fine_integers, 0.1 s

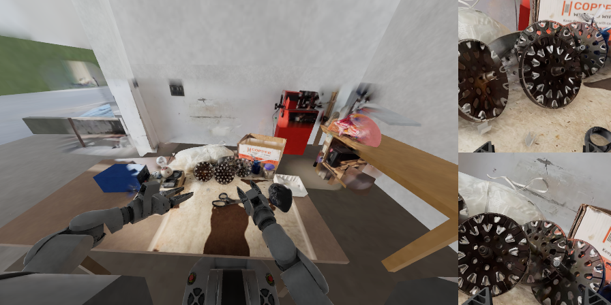R 363 -62 143, 95 22 -22, 28 -89 37, 65. L 329 237 130, 75 -53 -40, -54 -84 11, 62. Base. Camera -111 26 641, 85 0 -53, 0 -100 1
36338,-6166,14266,22652,7108,18980,6516,32927,23651,13041,22637,-5788,14338,6223,0,0,0

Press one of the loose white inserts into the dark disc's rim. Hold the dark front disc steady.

37771,-4702,13686,22316,7633,19044,5900,34124,23668,12551,22373,-6623,14226,5530,-11,5,-1
